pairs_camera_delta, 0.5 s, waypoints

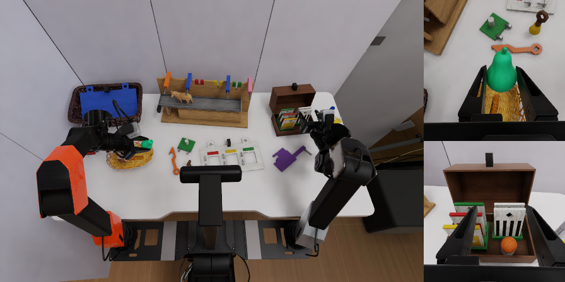R 390 -113 910, -13 -78 61, 99 -10 8, 63. L -240 13 834, 68 7 73, 33 86 -39, 37. Camera 855, 0 -50 -87

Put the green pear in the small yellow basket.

R: position x=+0 y=+0 z=+0 grip=-1 | L: position x=-46 y=+22 z=+36 rotation rx=-5.5 ry=+3.3 rz=+1.4 grip=-11
